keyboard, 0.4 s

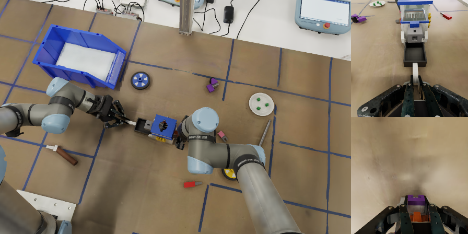R 15 936 220, -25 97 7, -27 0 -96, 35. L -213 949 287, 68 71 -19, -28 1 -96, 12. Camera 972, 0 95 31, 100 0 0

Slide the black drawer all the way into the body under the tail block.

R> x26 L> d5 s1 x12
